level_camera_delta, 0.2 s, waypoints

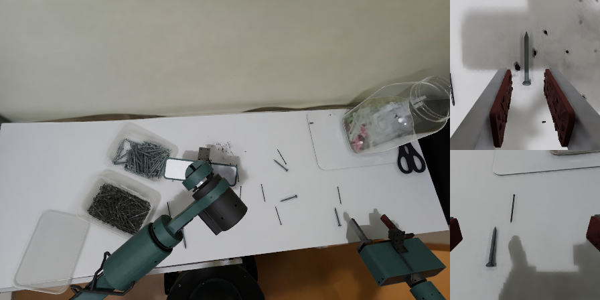R 446 623 -5, -12 60 79, 99 6 11, 86. L 3 642 131, 3 97 24, 99 -1 -10, 20. Camera 697, 9 96 28, 100 -10 0

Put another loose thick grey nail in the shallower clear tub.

L499509504500500500499
